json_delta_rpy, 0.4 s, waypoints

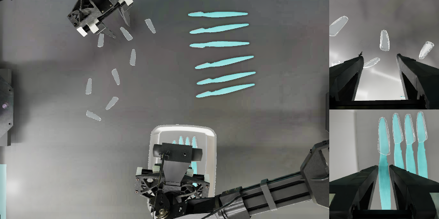R -131 -11 58, 35 -2 -94, -9 -100 -1, 9. L 191 119 43, -32 -25 -92, 63 -77 -1, 38. Camera -12 -9 870, 1 2 -100, 1 -100 -2

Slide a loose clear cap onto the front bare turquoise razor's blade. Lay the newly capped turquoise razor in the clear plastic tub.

{"right": {"position": {"x": 2.5, "y": -4.8, "z": -24.4}, "rotation": {"roll": -1.0, "pitch": -1.0, "yaw": 0.4}, "grip": 0.00}, "left": {"position": {"x": 0.2, "y": 0.0, "z": 0.1}, "grip": 0.59}}
